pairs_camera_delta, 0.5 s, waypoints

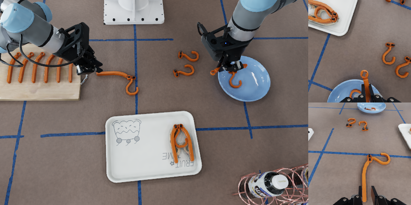R -200 -128 880, 53 31 79, 8 91 -41, 23. L 225 -121 824, -5 42 91, -41 -84 36, 11. Camera 814, 6 -42 -91

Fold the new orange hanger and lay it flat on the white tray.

R: position x=+1 y=+4 z=+15 rotation rx=+0.0 ry=-0.4 rz=-0.2 grip=+1 | L: position x=-20 y=-2 z=+4 grip=-11
